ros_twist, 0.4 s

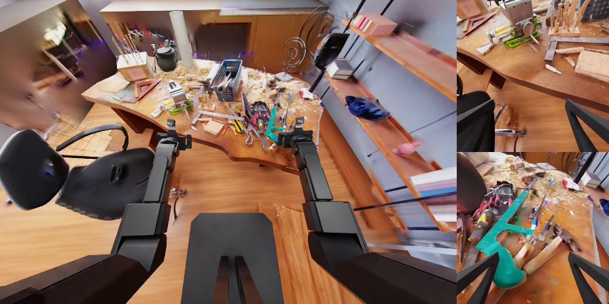R 614 -283 91, 85 -11 -51, -4 -99 16, 99. L 603 276 82, 83 11 -55, 4 -99 -14, 99. Base. Camera 216 24 596, 50 0 -87, 0 -100 0

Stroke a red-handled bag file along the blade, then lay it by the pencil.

right_twist: {linear: {x: 0.000, y: 0.000, z: 0.000}, angular: {x: 0.00, y: 0.00, z: 0.00}}
right_gripper: {position: 0.099}
left_twist: {linear: {x: 0.000, y: 0.000, z: 0.000}, angular: {x: 0.00, y: 0.00, z: 0.00}}
left_gripper: {position: 0.099}
cmd_vel: {linear: {x: 0.047, y: -0.020}, angular: {z: 0.028}}
